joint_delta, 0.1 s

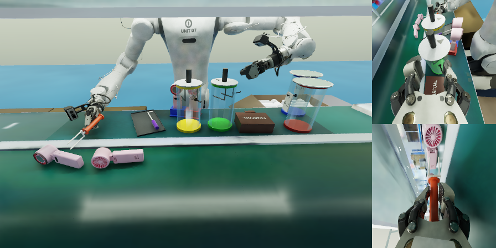R joints 68 55 -73 -86 35 -13 25, 396 -459 47, 97 14 -21, -20 -5 -98, 21. L joints 149 -10 -138 -112 67 -57 36, 291 250 264, 12 -92 -37, -99 -6 -16, 50. Camera 1059 6 441, -87 -2 -50, -2 100 -1

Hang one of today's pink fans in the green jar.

R516504503512521507506479 L514680540593490500631504
